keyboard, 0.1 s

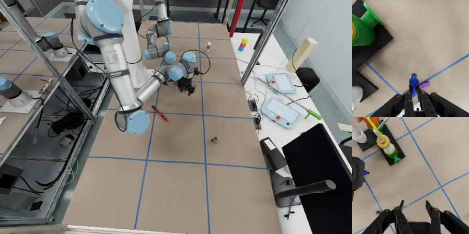R 85 838 792, 0 100 0, 83 0 -56, 66. L -94 952 1026, -21 96 16, -63 0 -77, 16. Camera 1009, 1 83 56, 100 -1 0

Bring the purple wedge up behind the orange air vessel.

R> x1 L> x16
